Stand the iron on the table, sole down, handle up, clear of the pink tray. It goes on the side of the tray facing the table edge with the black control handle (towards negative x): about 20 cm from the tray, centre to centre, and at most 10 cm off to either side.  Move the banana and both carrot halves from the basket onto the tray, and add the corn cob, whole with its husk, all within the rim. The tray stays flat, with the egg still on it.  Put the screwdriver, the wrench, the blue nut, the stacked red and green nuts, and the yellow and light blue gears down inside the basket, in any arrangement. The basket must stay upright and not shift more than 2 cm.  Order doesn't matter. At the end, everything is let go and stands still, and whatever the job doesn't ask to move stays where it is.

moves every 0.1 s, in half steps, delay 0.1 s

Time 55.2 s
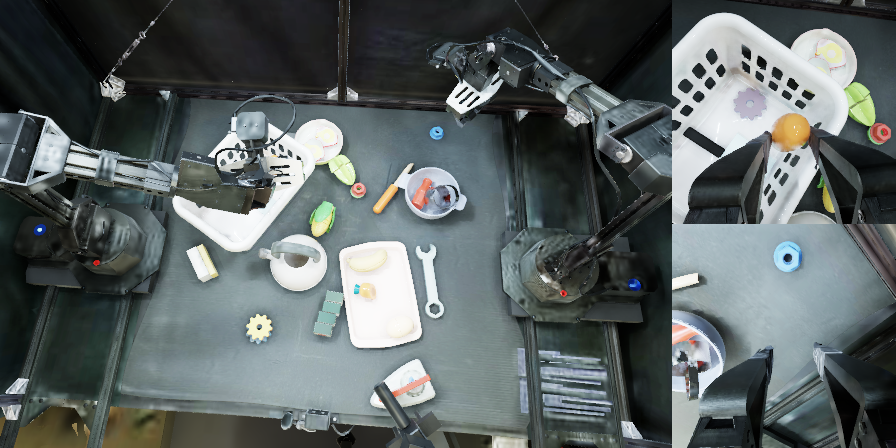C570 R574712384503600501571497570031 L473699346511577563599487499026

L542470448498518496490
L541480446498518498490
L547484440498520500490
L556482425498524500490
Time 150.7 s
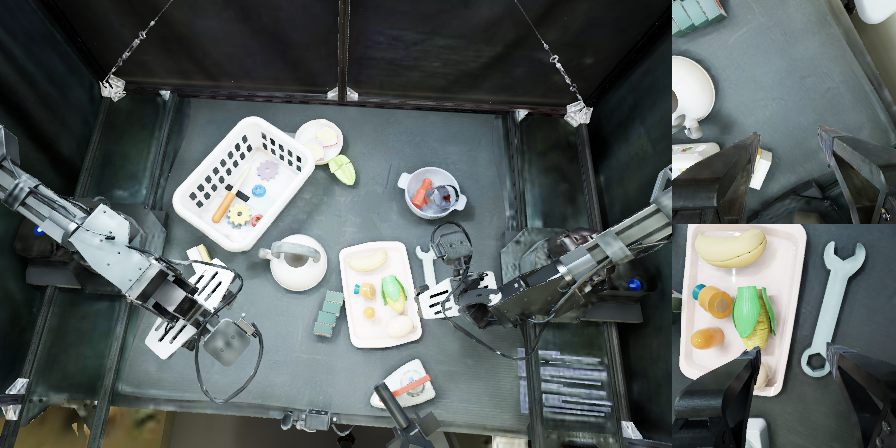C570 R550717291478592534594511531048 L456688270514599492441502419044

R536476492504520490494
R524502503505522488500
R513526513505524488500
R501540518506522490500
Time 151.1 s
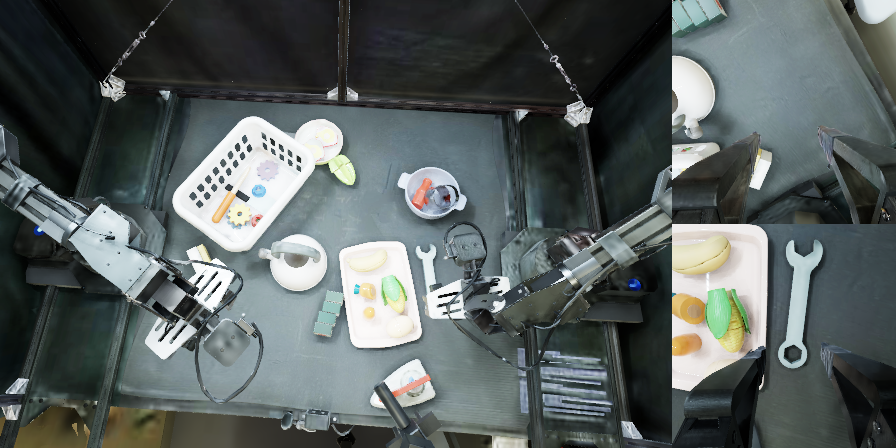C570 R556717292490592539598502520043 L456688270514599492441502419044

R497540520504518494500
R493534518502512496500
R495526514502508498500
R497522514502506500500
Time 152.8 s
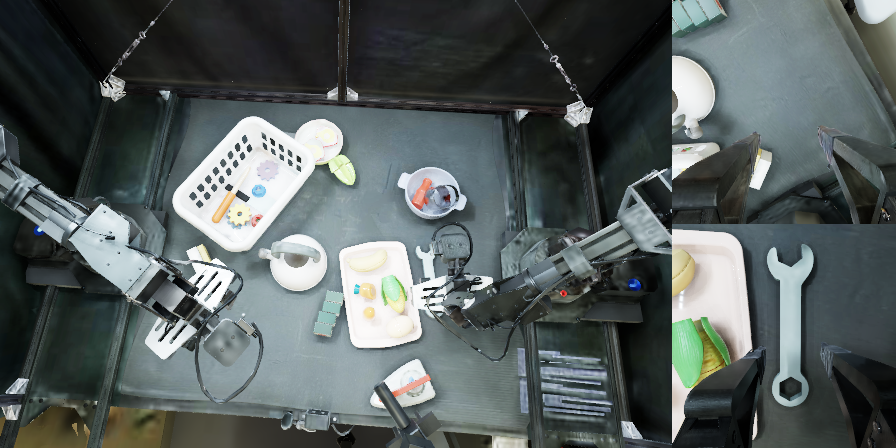C570 R555729297497591541599498512043 L456688270514599492441502419044

hold
hold
hold
hold
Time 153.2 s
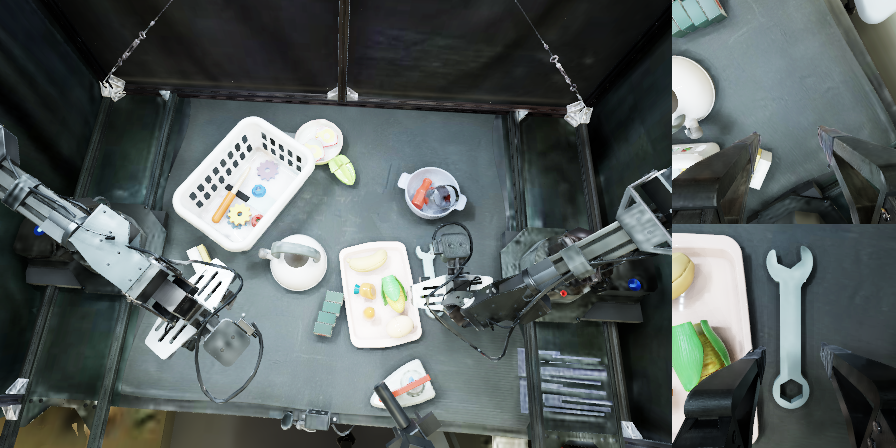C570 R555729298497591542599498511043 L456688270514599492441502419044

R500504502
R500508504500504500500
R498512504
R498514506498504500500
R500512506
R498510506
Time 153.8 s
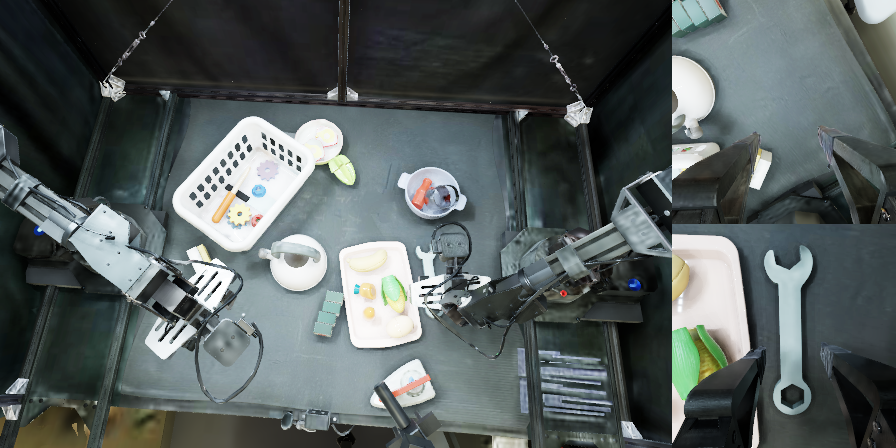C570 R555731298498591541600498509043 L456688270514599492441502419044

R500512506500502500500
R498512504
R500512506
R500514506
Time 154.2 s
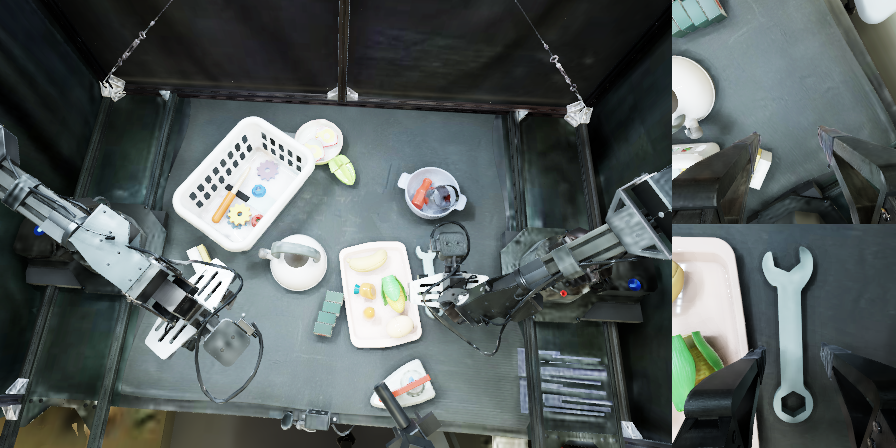C570 R555733299499591541600498508043 L456688270514599492441502419044

R500512504
R498512506
R498512508
R498510506
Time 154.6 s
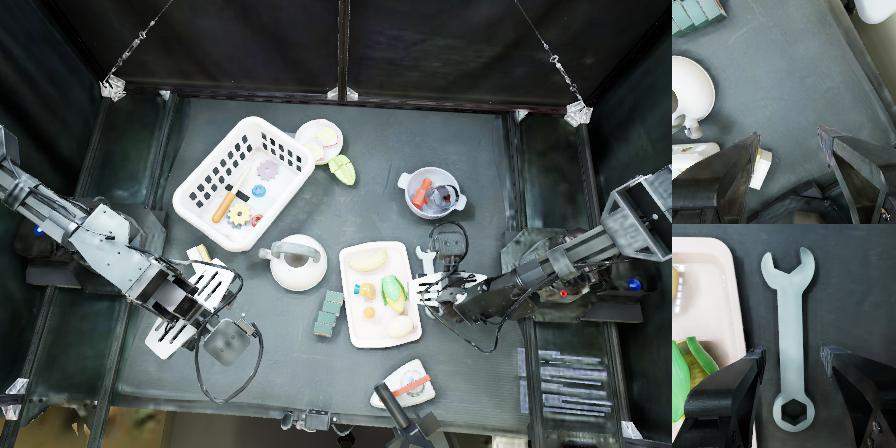C570 R555735300499591541600498508043 L456688270514599492441502419044

R500510506
R500512506
R500512506
R500512506
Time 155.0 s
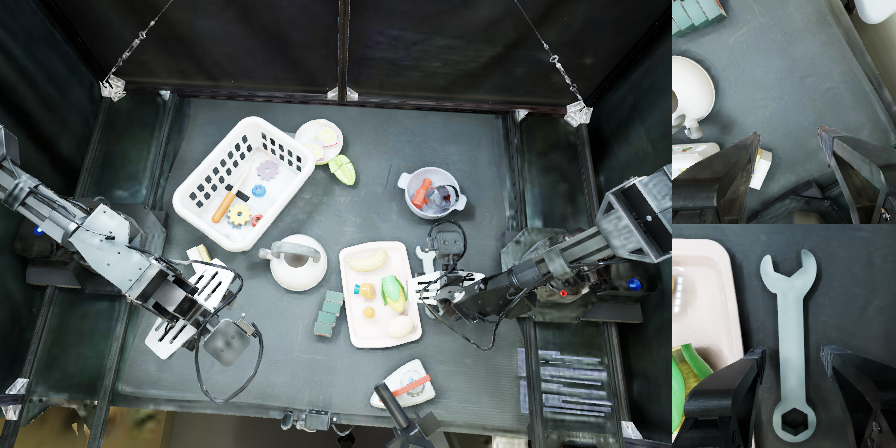C570 R555737301499591541600498508043 L456688270514599492441502419044

R500512506
R498512506
R498512506
R498514506
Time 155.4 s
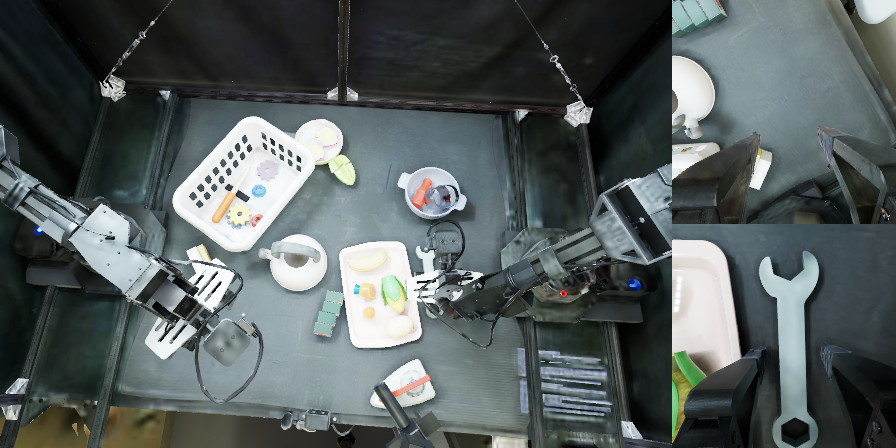C570 R555740302499591541600498508043 L456688270514599492441502419044

R500514506
R500500500
R500500500500500500500
R500498498
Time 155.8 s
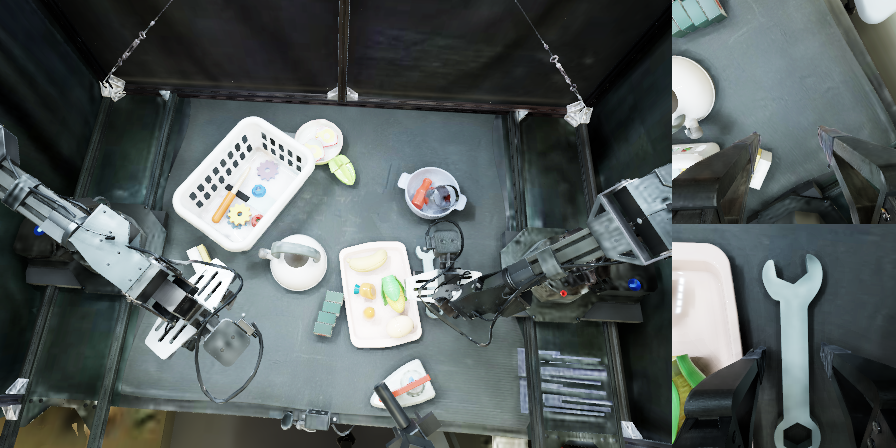C570 R554740303498591542600498509042 L456688270514599492441502419044

R500498498
R500496498
R500494498
R500494498
R498494496500500502460
R498496496498500500460
R498496496498498500471
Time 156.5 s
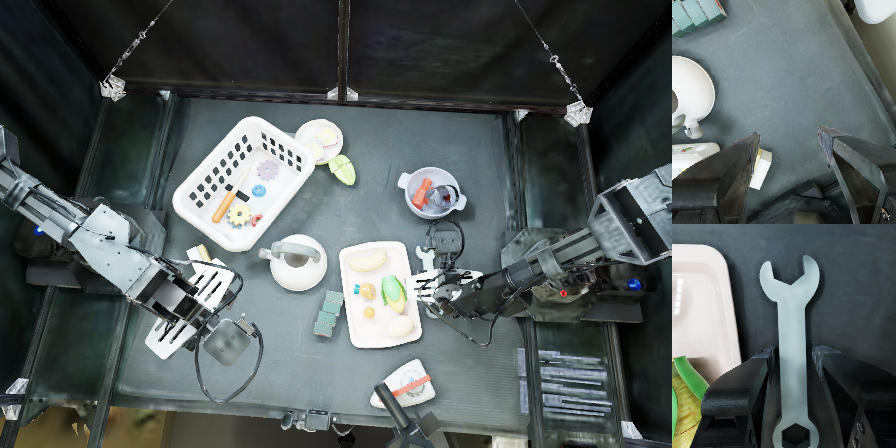C570 R555740303499591542600498508026 L456688270514599492441502419044

R496494496500498502478
R496494498500500502478
R496496496500498502478
hold
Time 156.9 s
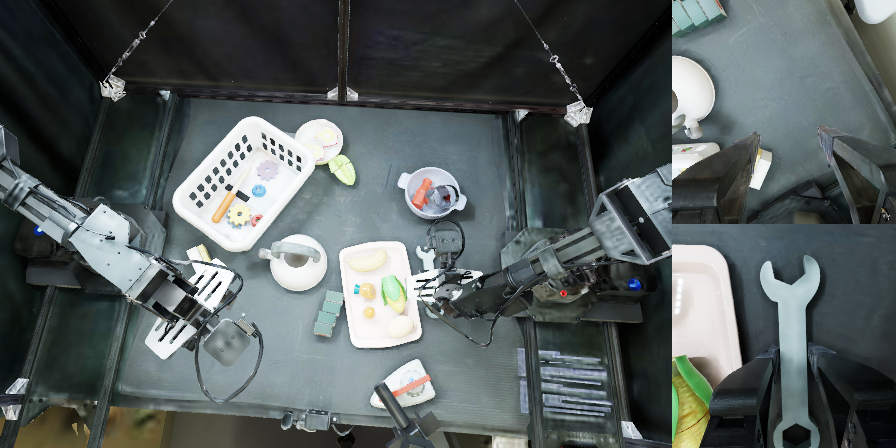C570 R555739303498591542600498508022 L456688270514599492441502419044

hold
R496498498
R496500496
R498500496
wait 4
R496488502
R494472504
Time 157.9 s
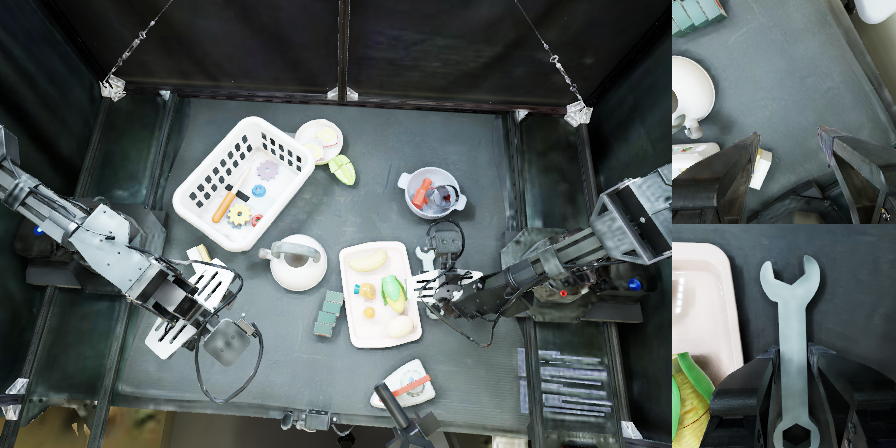C570 R554739303498591542600498509022 L456688270514599492441502419044

R490446506
R484424509
R483412519496498498490
R481408525494494498490
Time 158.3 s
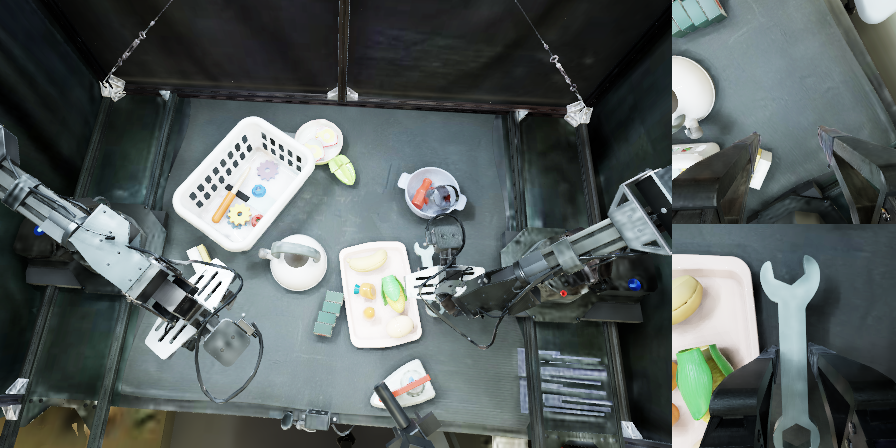C570 R552727303496591542599498512022 L456688270514599492441502419044

R481412529492486498490
R479416529490480498490
R479420529488476501490
R480420533488478501490
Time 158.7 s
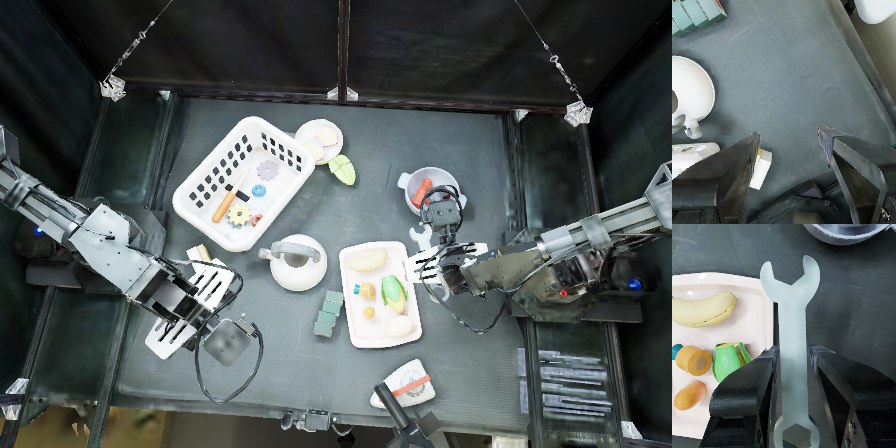C570 R548712308493593537597498526022 L456688270514599492441502419044

R480422533488478503490
R480422535488478503490
R476422535490476502490
R476422535490476504490
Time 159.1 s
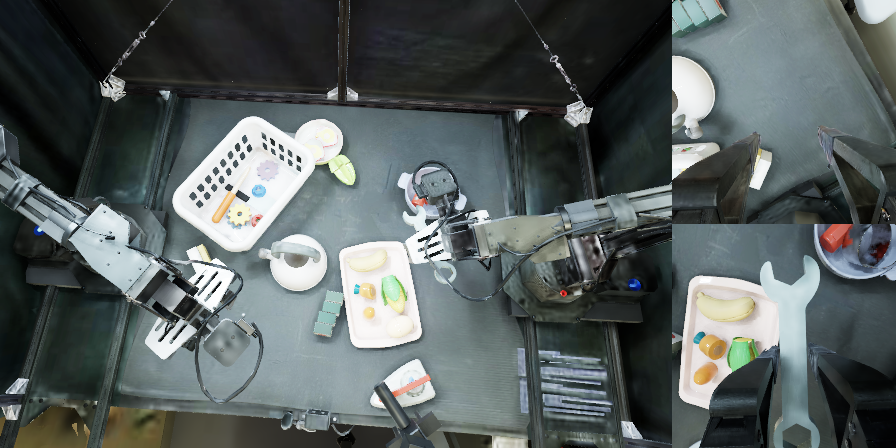C570 R545699313487595530591499542022 L456688270514599492441502419044

R468426540490476504490
R462426540490476506490
R450436546490474506490
R440444549490474506490
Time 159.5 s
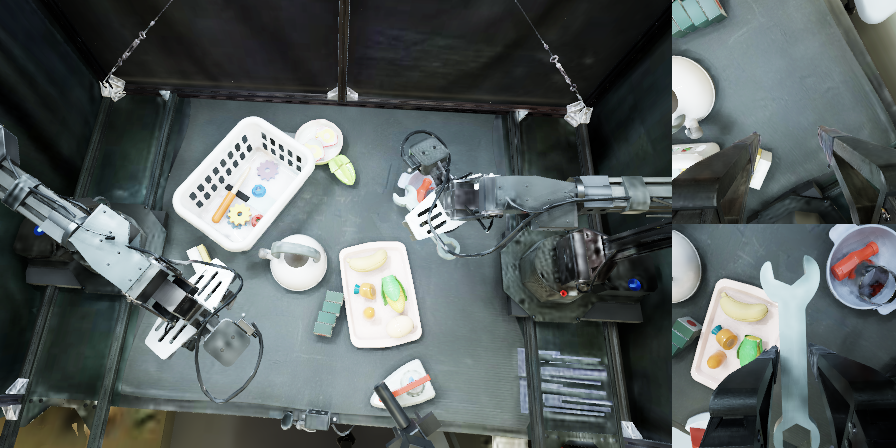C570 R539686319481596522582503558022 L456688270514599492441502419044

R432460551490474506490
R426468550492474506490
R442480537494482506490
R438488537494482508490
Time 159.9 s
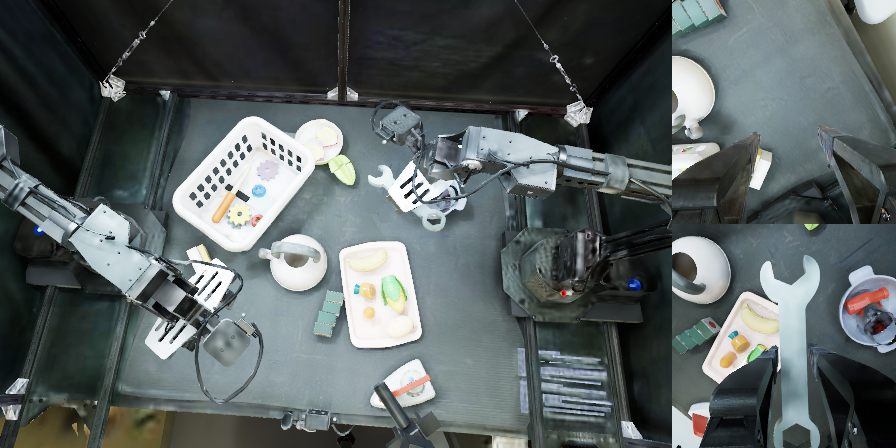C570 R529680327476596515571507570022 L456688270514599492441502419044

R430490539494478508490
R436494539494480508490
R432496541494480510490
R426500542495478512490
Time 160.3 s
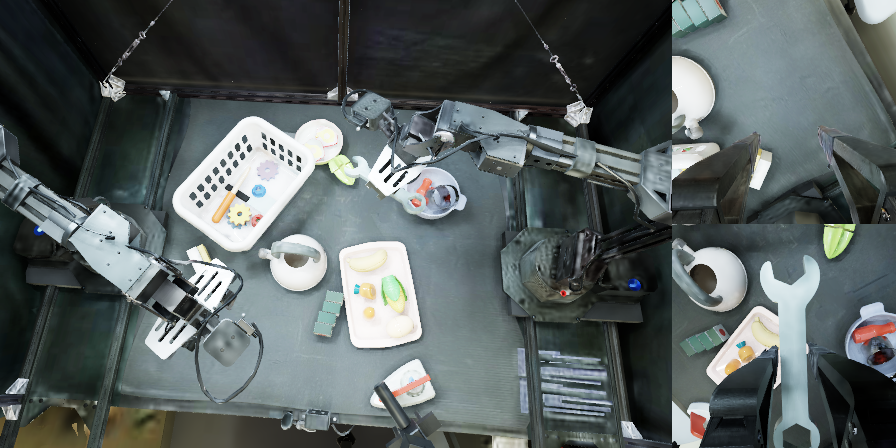C570 R520680331472596510562510578022 L456688270514599492441502419044

R432502537496482510490
R432504539496480510490
R426504540497478514490
R436506535497482512490
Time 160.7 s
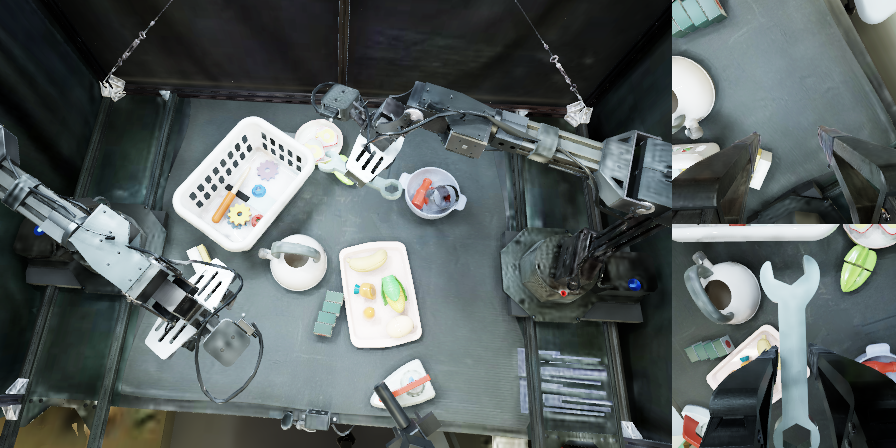C570 R507682337467595503547514587022 L456688270514599492441502419044

R434506537497482514490
R428510540497478516490
R440506533497482514490
R438506535497484514490
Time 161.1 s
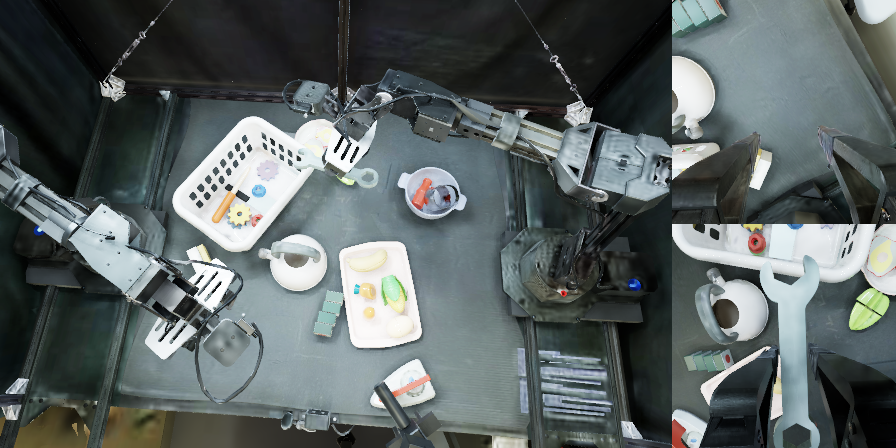C570 R496685341463593497534517592022 L456688270514599492441502419044

R430508537499480516490
R447504529499486514490
R447506531499486514490
R440504535499482516490
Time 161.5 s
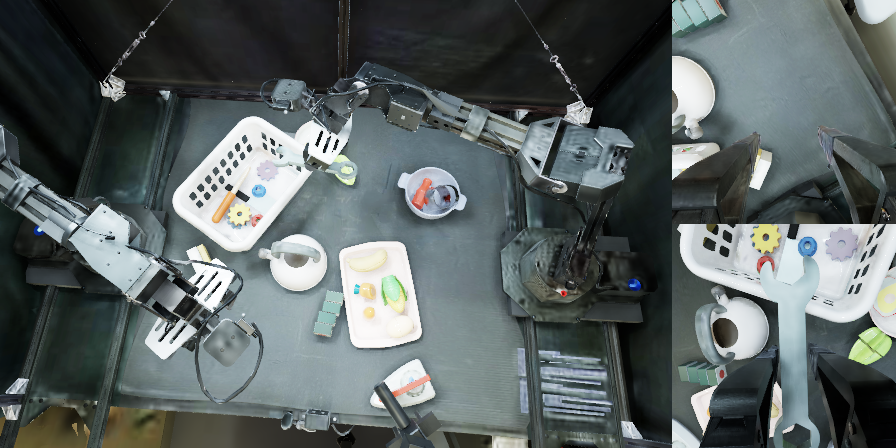C570 R487689345459591492522519596022 L456688270514599492441502419044

R432512535499480518490
R432510535499480518490
R435510531499482518490
R437508529499482518490
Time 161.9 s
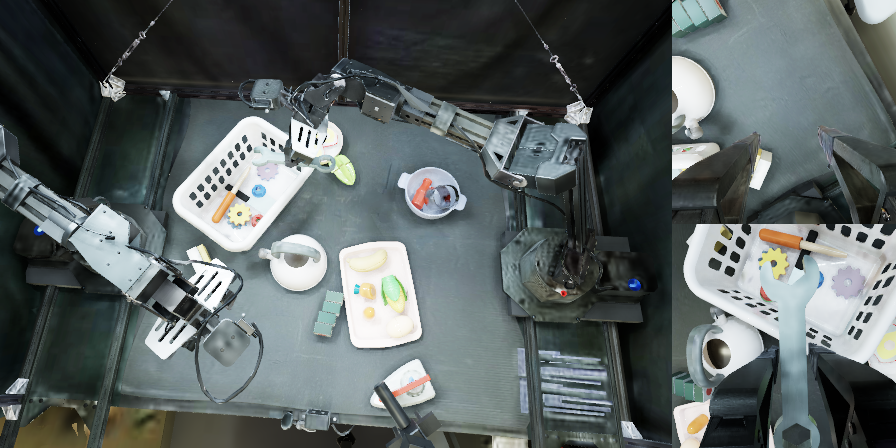C570 R475694348454588485507520598022 L456688270514599492441502419044

R443508529501484518490
R445508527501484518490
R451508522501488516490
R455506522499492514490
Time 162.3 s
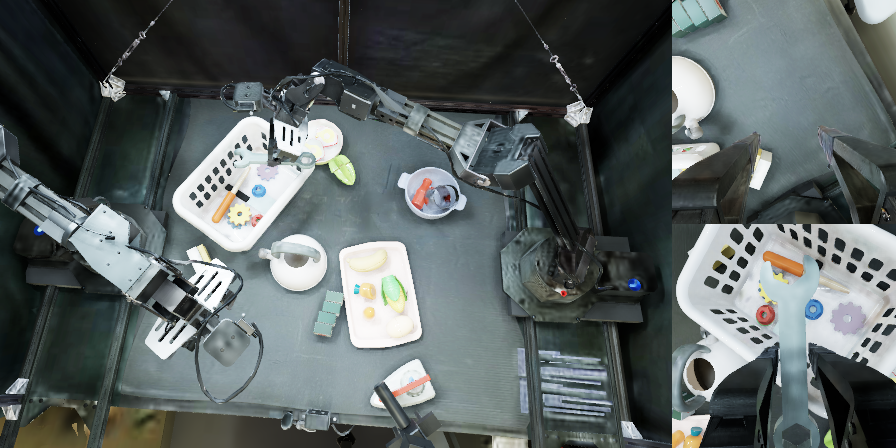C570 R467698351451585481497520598022 L456688270514599492441502419044

R459506518498498510490
R461506516500500508490
R458516508500502508490
R456528494500502508490
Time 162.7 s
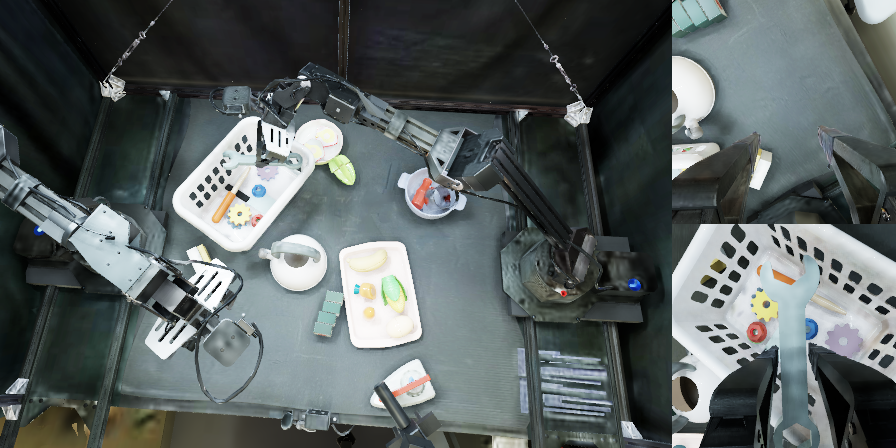C570 R460704353450584480494520598022 L456688270514599492441502419044

R461540478500500506490
R466544466500500508490
R477524473500500508490
R483524477500500506490
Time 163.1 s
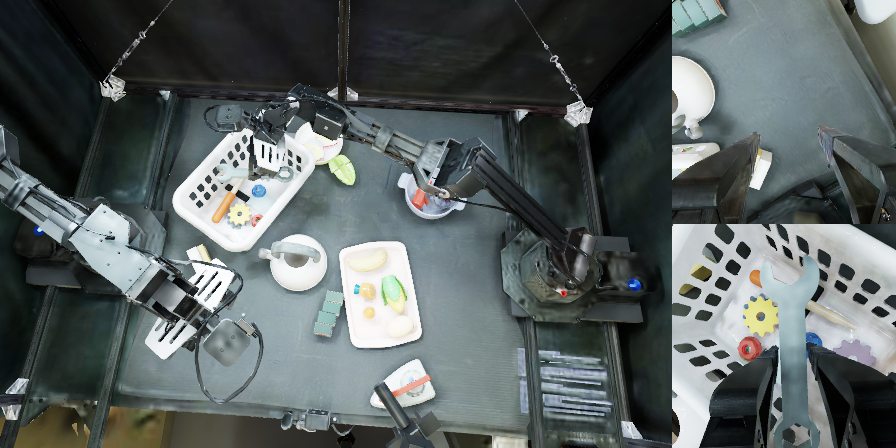C570 R454718349450584480494520598022 L456688270514599492441502419044

R483512481500500508490
R483516481500500508490
R483514481498500508490
R485498483498500508490
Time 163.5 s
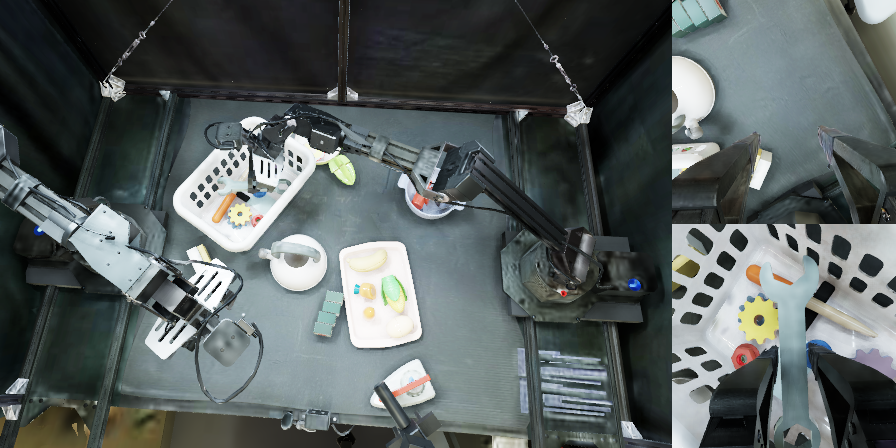C570 R453724347449584480494519598022 L456688270514599492441502419044

R487500489498500506490
R490502492
R492506492
R492500494
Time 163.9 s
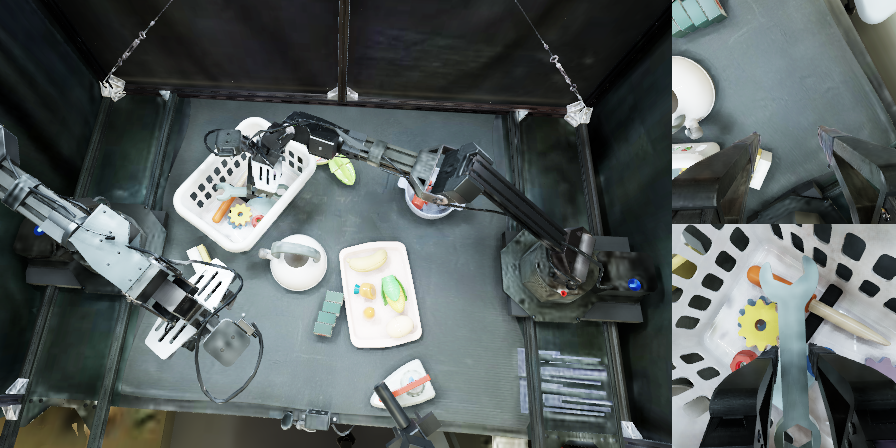C570 R452727345449583480494519598022 L456688270514599492441502419044

R492502494
R492500494
R492502494
R492502496
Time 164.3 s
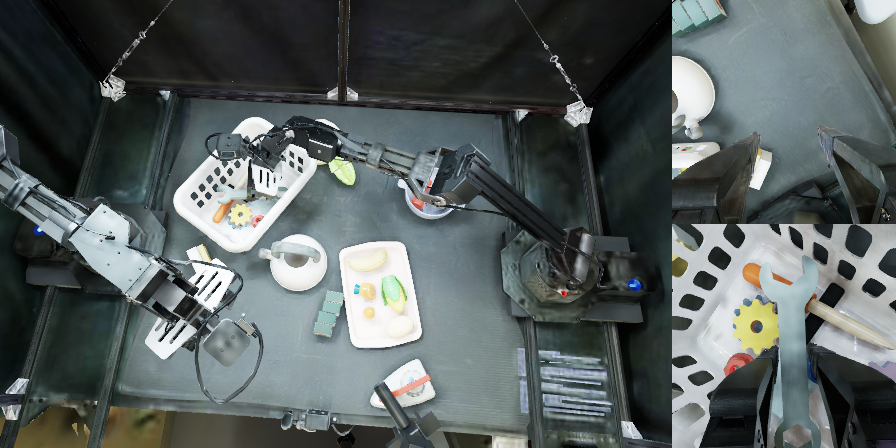C570 R451730345449583480494519598022 L456688270514599492441502419044

R492496496
R492490496
R494486496
R492482498
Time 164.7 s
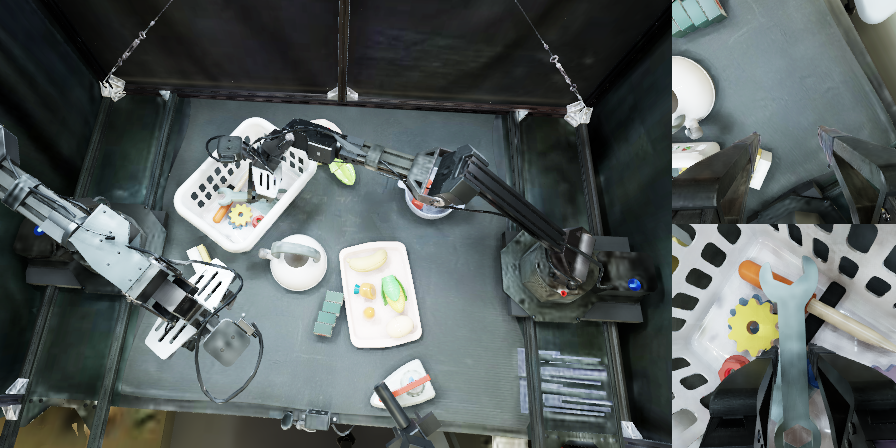C570 R451732345449584480494520598022 L456688270514599492441502419044

R494482496
R494484500500500504516
R494486500500500504516
R498486502500500504514
